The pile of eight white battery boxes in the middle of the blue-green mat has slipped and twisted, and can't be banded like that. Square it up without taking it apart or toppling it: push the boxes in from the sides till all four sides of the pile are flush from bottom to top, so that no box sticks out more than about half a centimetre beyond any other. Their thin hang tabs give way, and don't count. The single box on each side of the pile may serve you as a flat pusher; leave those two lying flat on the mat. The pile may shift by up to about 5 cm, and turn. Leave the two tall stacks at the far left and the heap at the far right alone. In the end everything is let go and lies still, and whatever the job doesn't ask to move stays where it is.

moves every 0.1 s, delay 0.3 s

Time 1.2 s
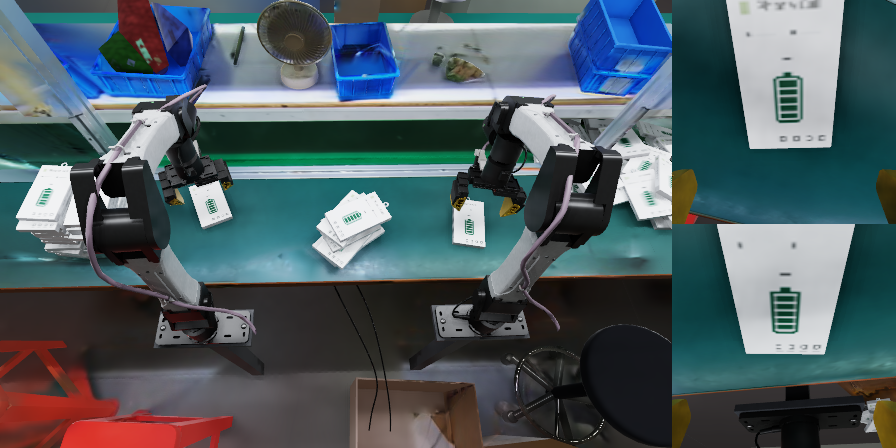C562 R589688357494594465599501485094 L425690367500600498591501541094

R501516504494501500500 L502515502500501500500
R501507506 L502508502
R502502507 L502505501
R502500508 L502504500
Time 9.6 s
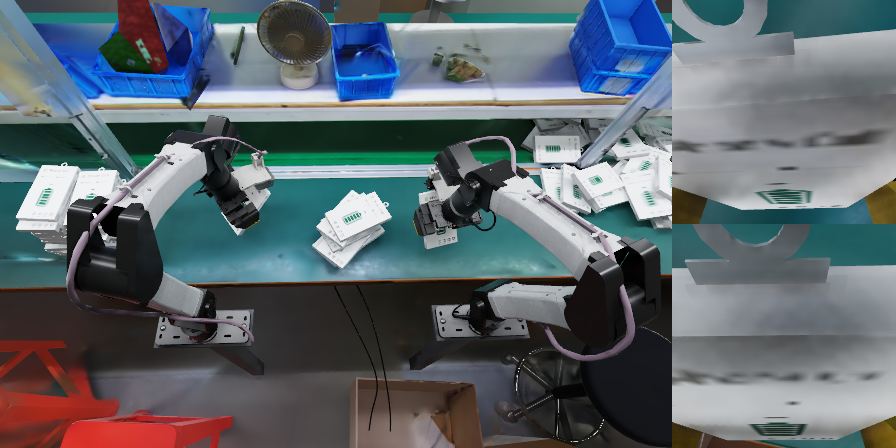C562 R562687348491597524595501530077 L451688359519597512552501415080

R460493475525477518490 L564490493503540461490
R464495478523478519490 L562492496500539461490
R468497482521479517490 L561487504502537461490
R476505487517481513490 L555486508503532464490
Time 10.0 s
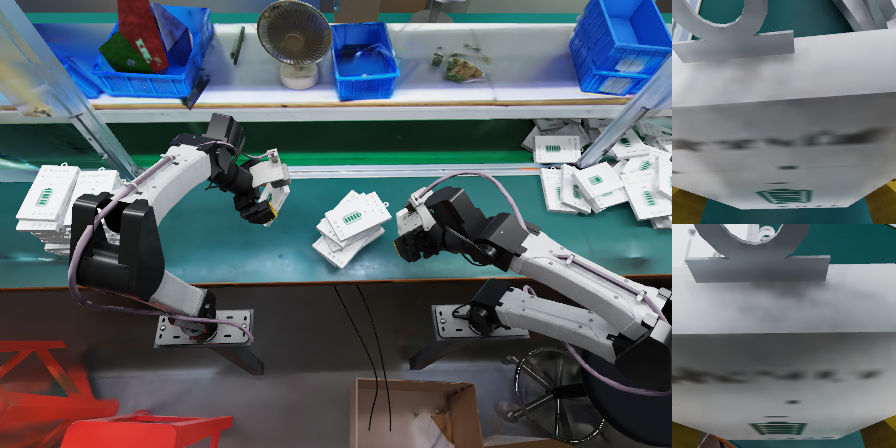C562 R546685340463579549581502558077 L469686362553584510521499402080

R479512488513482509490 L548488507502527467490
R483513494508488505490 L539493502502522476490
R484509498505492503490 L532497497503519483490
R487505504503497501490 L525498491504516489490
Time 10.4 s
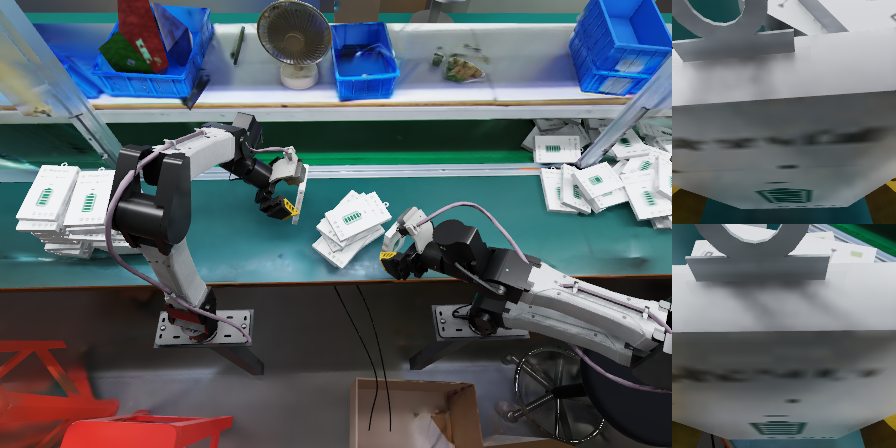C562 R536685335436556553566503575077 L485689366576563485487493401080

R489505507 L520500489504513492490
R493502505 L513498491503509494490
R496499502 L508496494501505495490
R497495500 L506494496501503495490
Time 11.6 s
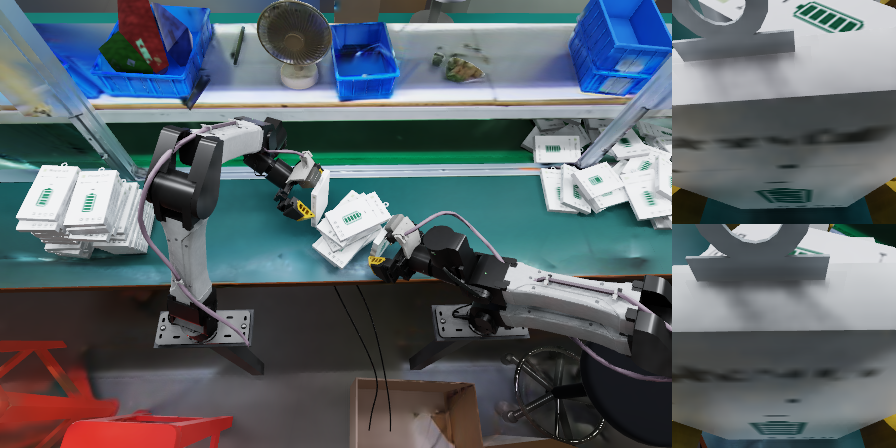C562 R530690336431550551559500581077 L495690364579552467462499407080

hold
hold
R492496506501500502490 L504502497502504499490
R484493512501500503490 L509504493505508498490
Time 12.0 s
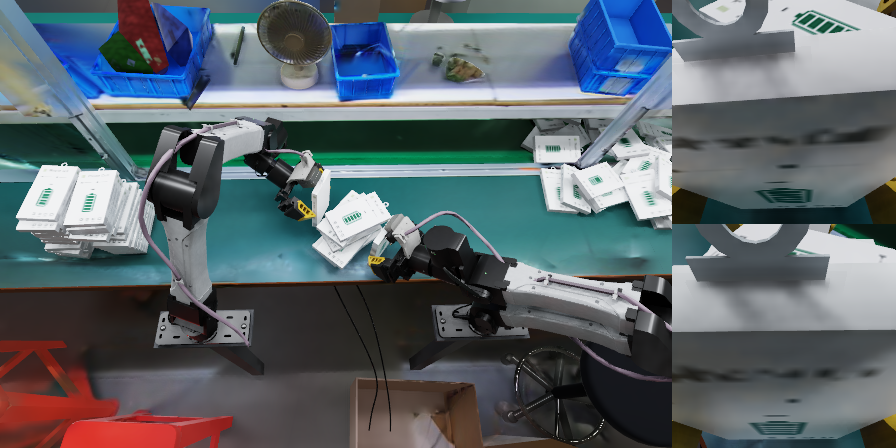C562 R529690336430550551559500581077 L496690364580550466462499408080

R486508510499500499490 L512511489507511497490
R490518508498500497490 L512516486507513497490
R493513506 L507514491505509498490
R498512503 L503510497504505499490
R502511501 L501505499502502500490
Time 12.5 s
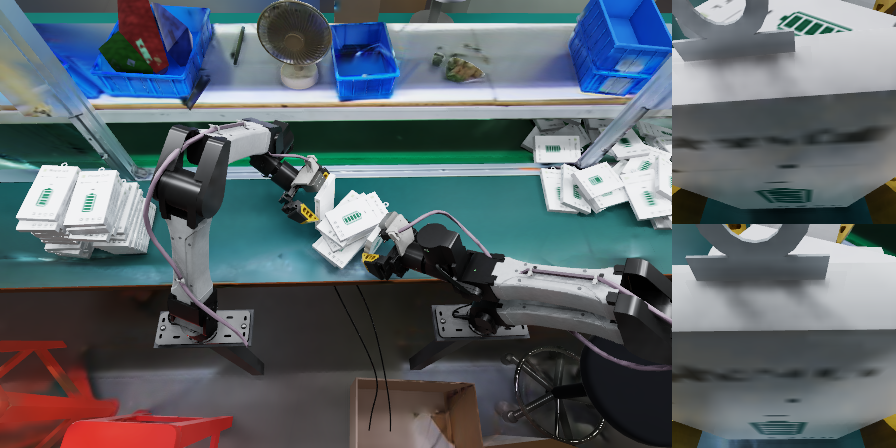C562 R526691339430549551559500581077 L499692361578550462454503411079

R503510501498501498490 L501504500
R502506501 L500504500
R501503501 L500503500
R501502501 L501503500
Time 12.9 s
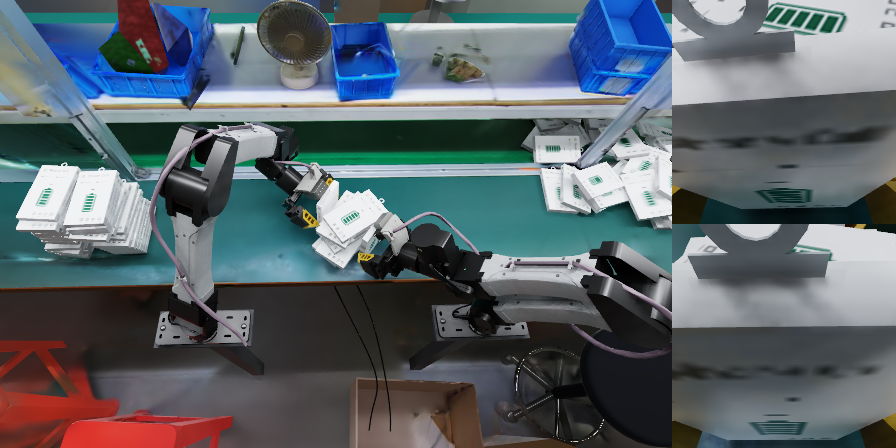C562 R524694340430549551559501581077 L500694360576550459450505414079

R501502501 L501502500
R501502501 L501502500
L500502500
L500502500
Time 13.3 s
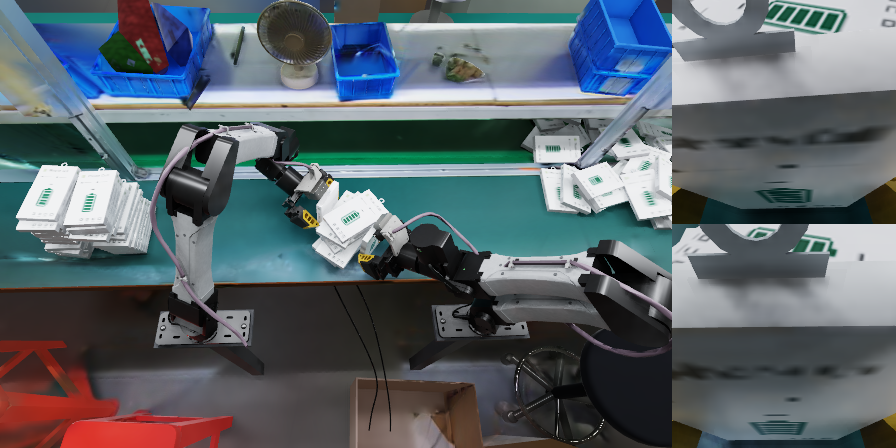C562 R524695340430550551559501581077 L500695360576550459450505414079

hold
hold
hold
hold
L504500494500502499490
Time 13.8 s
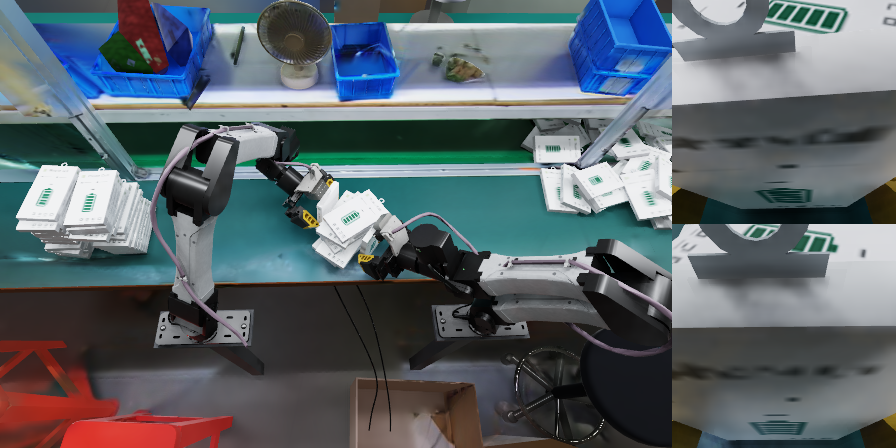C562 R524696340430551551559501581077 L500695360576550459449506414079

L508499488499504499490
L514498481499506498490
L518497478499507498490
L519496476497507498490
L520495473496508497490
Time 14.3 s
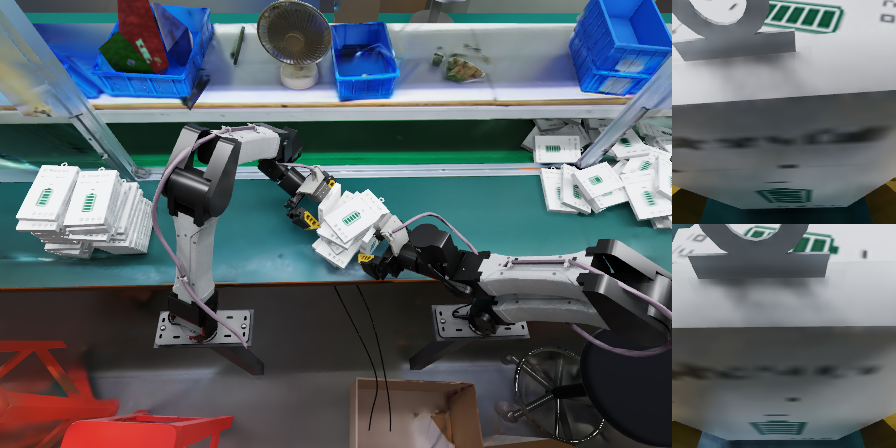C562 R524696340430551551559501580077 L502695358575551457447506415079

R498495501501500501490 L520492474495507495490
R496491503502500502490 L522490472494507493490
R492483505504500505490 L525487469492507491490
R489475507505500507490 L528483465490507489490
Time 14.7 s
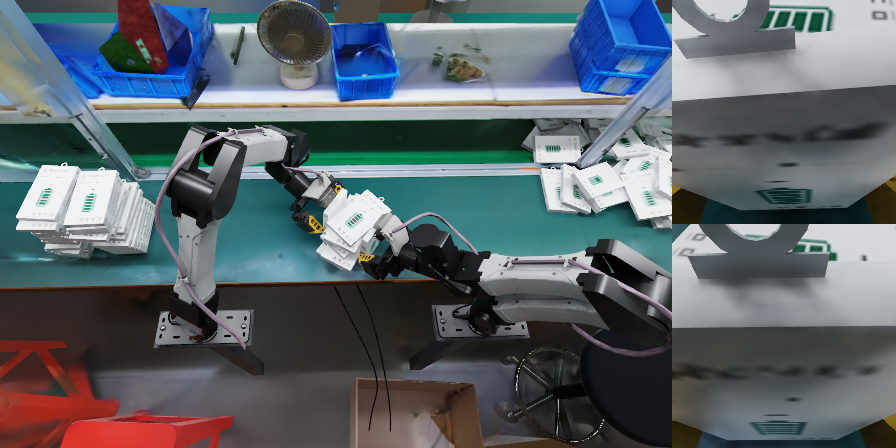C562 R525696340431551551560501580077 L504696356572553455443507418079

R486464510507500510490 L531477462490508487490
R482452512509500513490 L530471464489507486490
R480445514510500514490 L531466465489506484490
R479439515511500515490 L533460465489506483490
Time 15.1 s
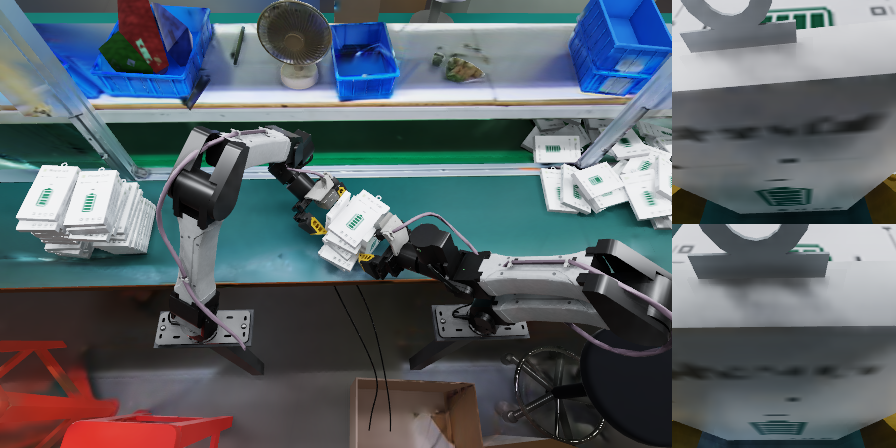C562 R525695340431550551560501580077 L506696355571553453441507419079

R478435515511500516490 L533457465488506482490
R477433516512500517490 L533455465488506481490
R476433517512501517490 L532456466489506481490
R476434517512501516490 L530457467489506481490
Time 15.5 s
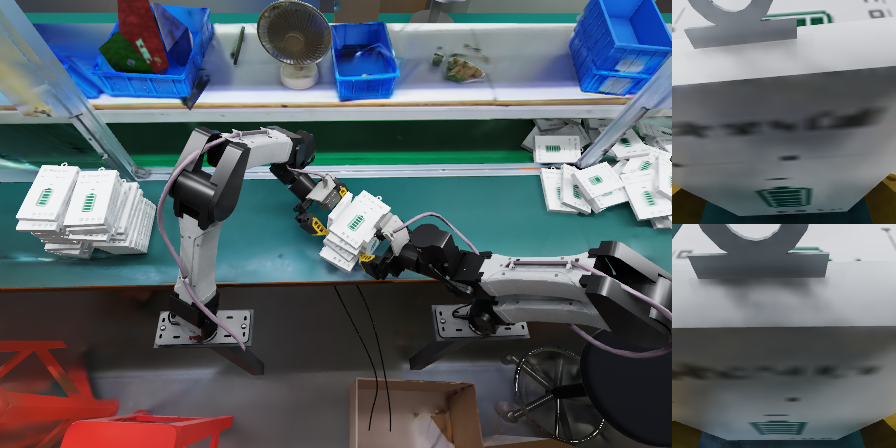C562 R525695340431551551560501580077 L507695354571552453441507420079

R476434517512501516490 L530458468489505482490
R476434517512501517490 L530458468489505482490
R477435517512501516490 L530459468489505482490
R477435517512501516490 L530459468489505482490
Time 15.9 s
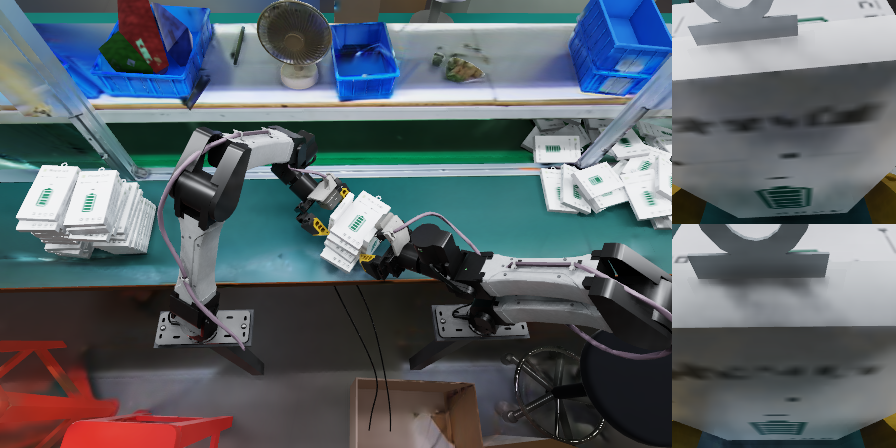C562 R525695340430551551560501580077 L507695353571552452440507420079

R477435517512501516490 L530459468489505482490
R477435517512501516490 L529459468489505482490
R475439518511500515490 L529462476490504482490
R473443518510500513490 L528466484490503482490
R472444518509499512490 L527467486490503482490
R472445516508499511490 L525470487489503482490
R472446515508498510490 L524471487489502482490
R472447513509497510490 L523473487490501483490
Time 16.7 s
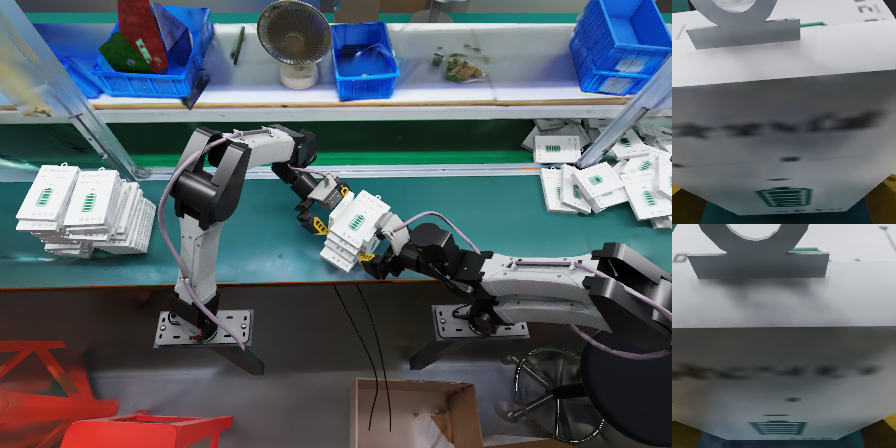C562 R525695340431551551560501580077 L507694354571551451440508421079

R473448513510497511490 L523473486491501484490
R474448512510497512490 L523473485491501485490
R474448512510497512490 L524473485491501485490
R474448512510497512490 L524472485491501485490
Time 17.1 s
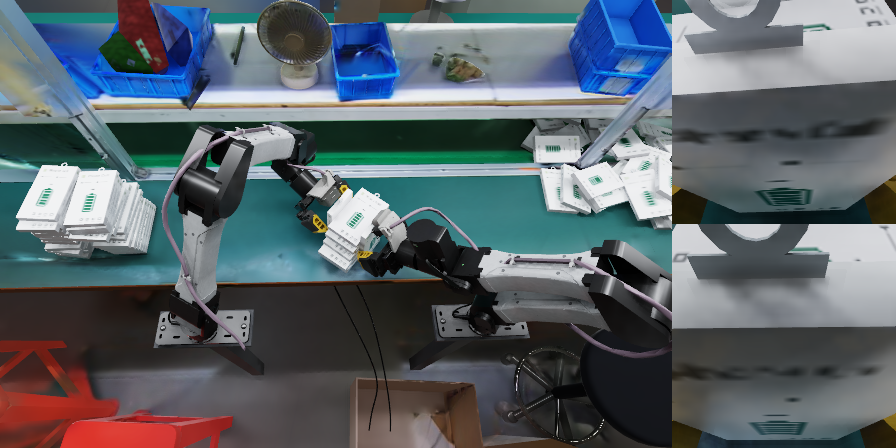C562 R524694341432553551561501579077 L507694355571549450439508421079

R474448512510497512490 L524473485491501485490
R474448513510497512490 L524473485491501485490
R475448513510497512490 L524472485491501485490
R474448512510497512490 L524472485491501485490
R474448512510497512490 L524472485491501485490
R480462509508498509490 L517478489493501489490
R487475506506499507490 L511484494495500492490
R493483504504500505490 L504490498497499495490
R498491501502502502490 L497496502498499498490
R501493498502500502490 L493496503500499499490
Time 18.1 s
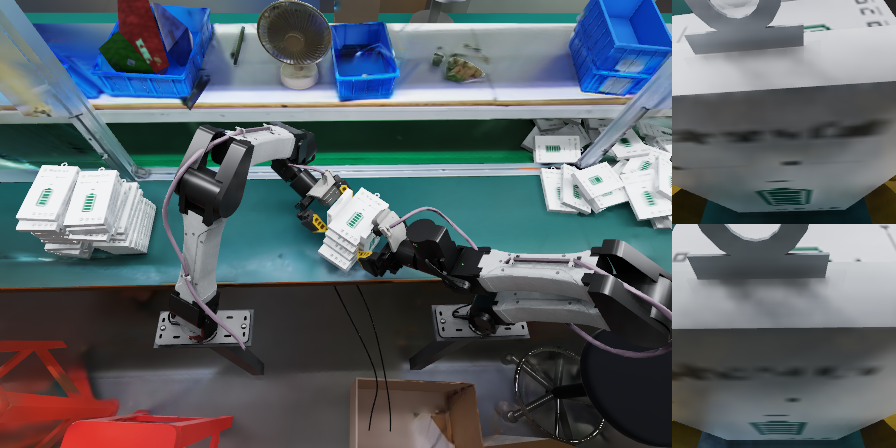C562 R524694341433553551561502579077 L507694355571549450439508421079

R503495495502497501490 L488496504501498499490
R501489493502494502490 L488494505498494499490
R497486492503490502490 L488492506495491500490
R501482493504483502490 L480492507494480503490
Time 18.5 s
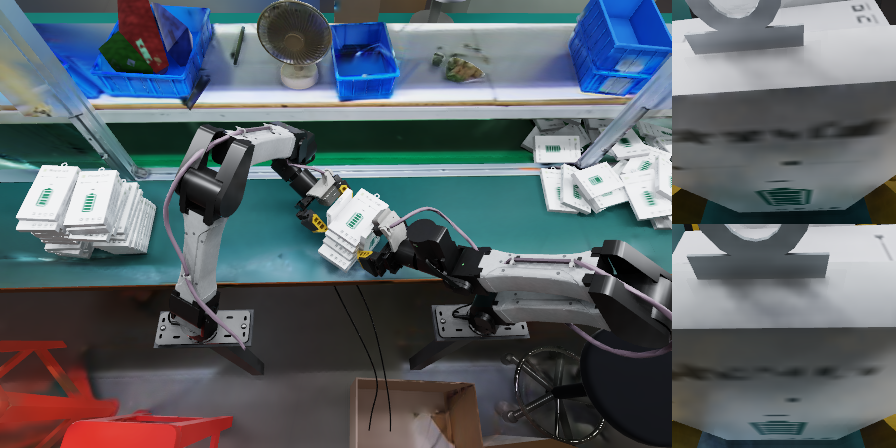C562 R524693341432552552561502579077 L507694355571549449438509422079

R506480494505477501490 L473489507495470505490
R510478497507473502490 L465481501492462505490
R509475499508469503490 L462479498488458505490
R510472508510469504490 L459485485485457505490
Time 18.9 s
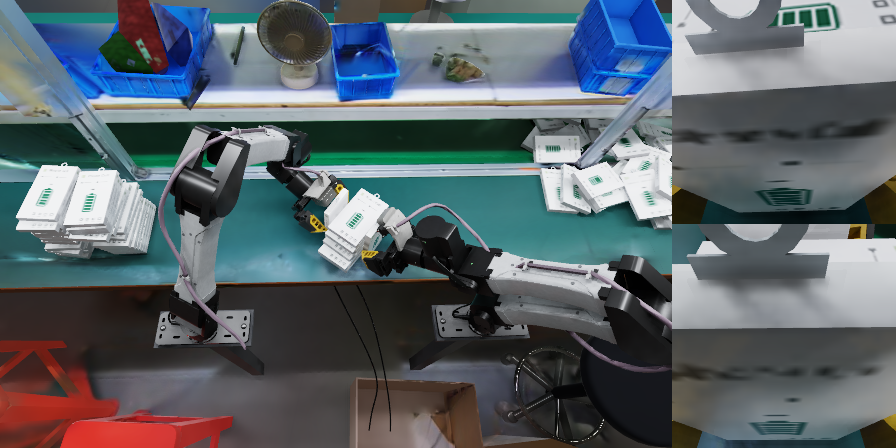C562 R527691340429552547557503582077 L504696357576549457446511417079

R511469514512469506490 L456492475482456505490
R510473522513470506490 L458498471482453504490
R508477526513470506490 L462502476484449503490
R504479536513472505490 L469510475485446502490
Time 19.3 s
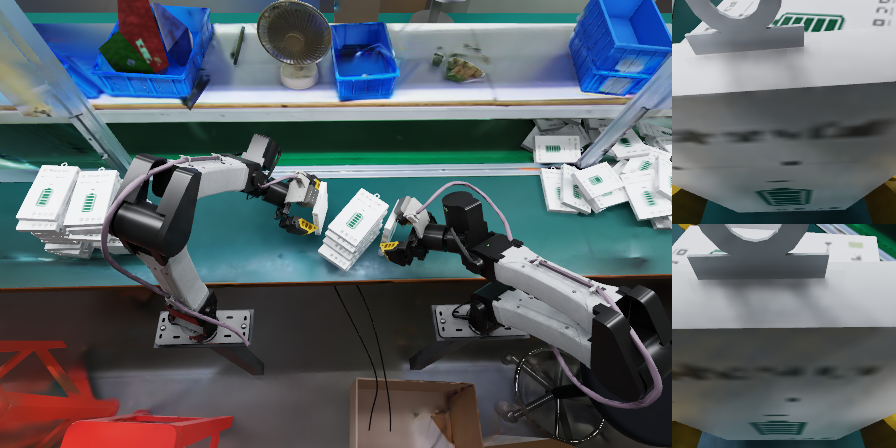C562 R536689346423553535543503590077 L495690356586550490481515403079

R502480545514474506490 L474516473486444502490
R497481544514476506490 L479518477489448501490
R494484540513477506490 L479515489494449501490
R490485532512480506490 L486499501498451496490
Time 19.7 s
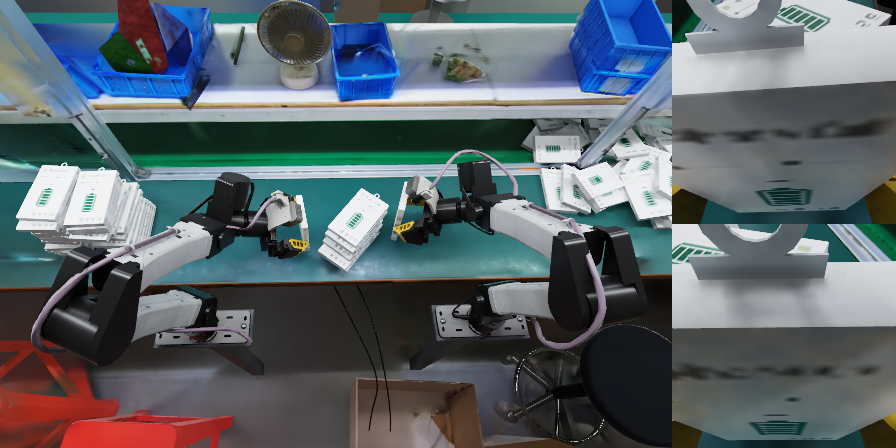C562 R542689357417553518525507597077 L486688343583550525523510403079

R488487529511482506490 L492482509503452490490
R481492523507485505490 L500486508503454490490
R473498520505486504490 L507492504503457492490
R471503512502488503490 L513499500502467497490
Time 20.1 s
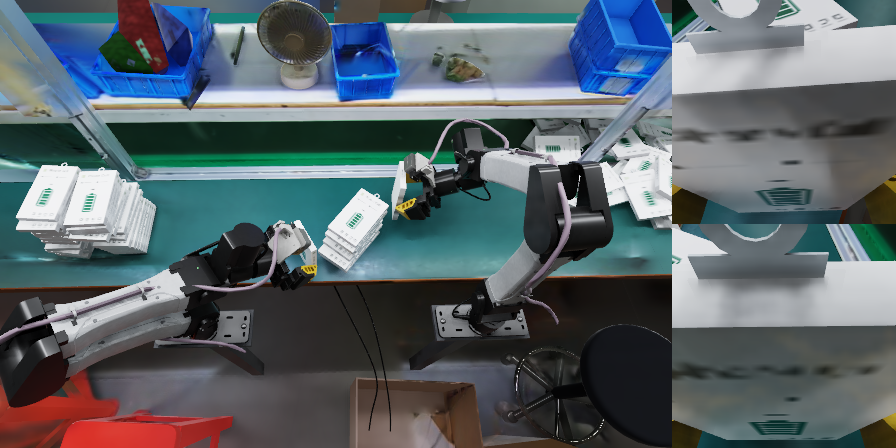C562 R541688370414551503506505600077 L489688331572551547551506414079

R470505504499489503490 L518497498503476497490
R480500500499492503490 L510491504503483495490
R487496500500495503490 L503485509504487492490
R492492500502496503490 L497484513504489492490
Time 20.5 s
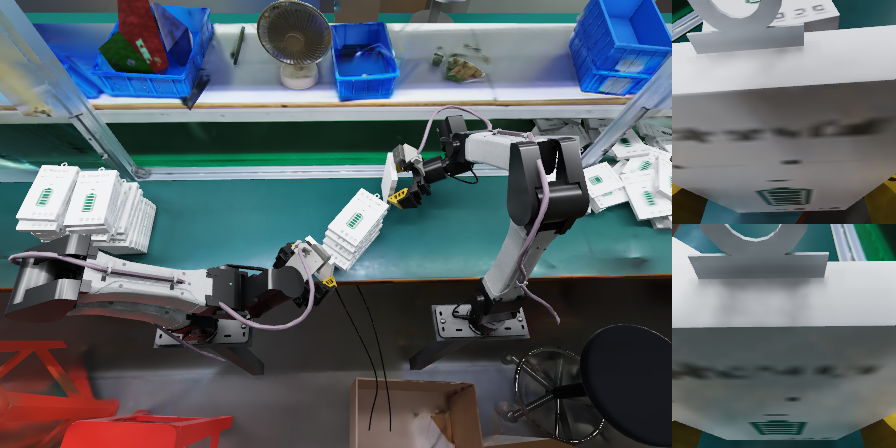C562 R535690377414551495495502600077 L496693324557554562569509428079

R492491500502497503490 L496487511504491494490
R492492500502497503490 L496489510503493496490
R492492499501497503490 L497489509503494496490
R494493500501497503490 L498490507503495497490
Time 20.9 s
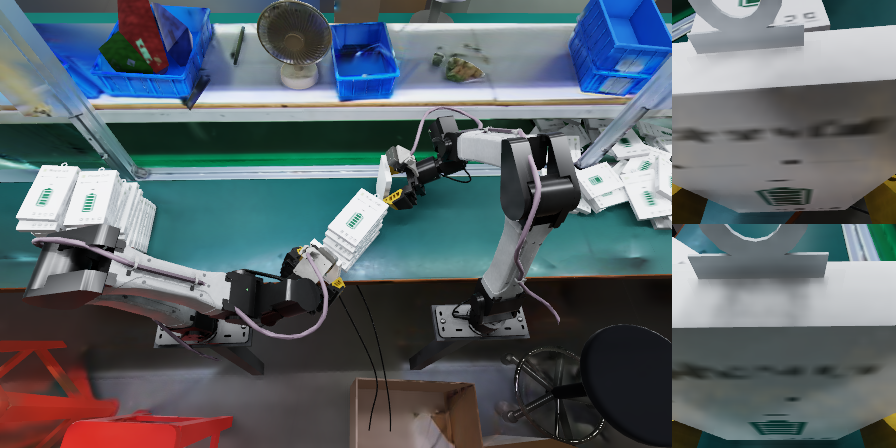C562 R533692376415551491492504600077 L499692324553553566575508434079

R496494500501498503490 L499492506502496497490
R497497500 L499494504501497498490
R498500499 L499497502
hold
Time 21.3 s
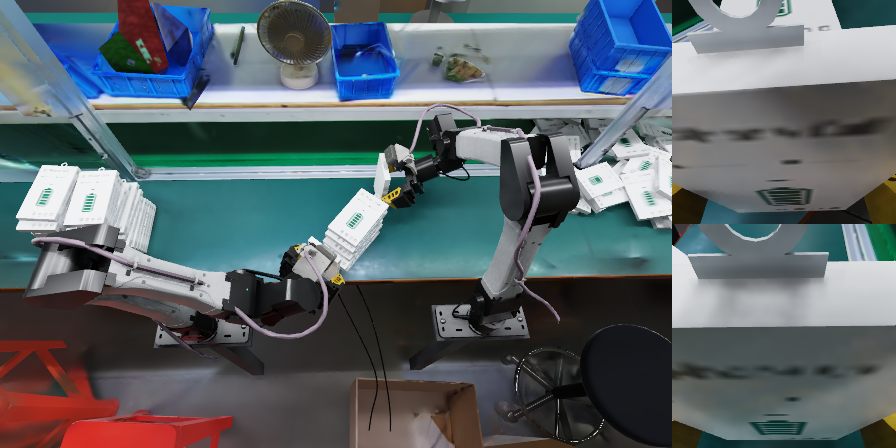C562 R532690377414550490490502599077 L498691325551550570577508437079

hold
hold
hold
hold
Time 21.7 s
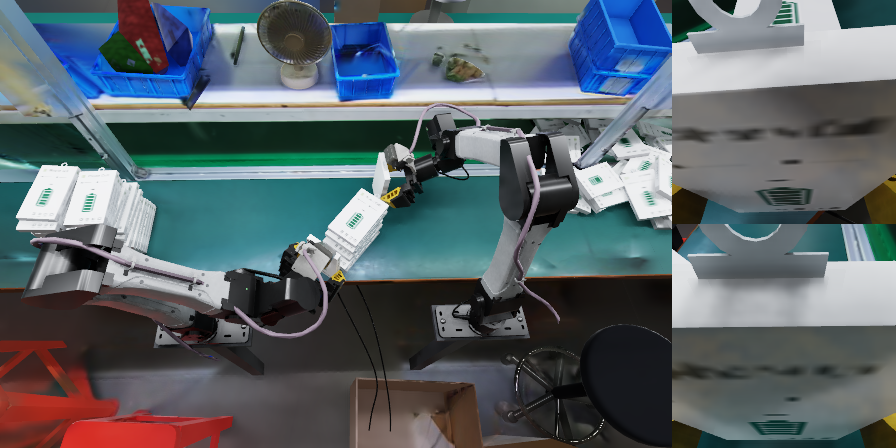C562 R531690376413549490489502599077 L498689326551548571579507439079

hold
R495502496500497500490 L503505502499502501490
R490504493500494501490 L505510505498503502490
R484507491502491501490 L506516508498504504490
R481507491504490502490 L504524509499504507490
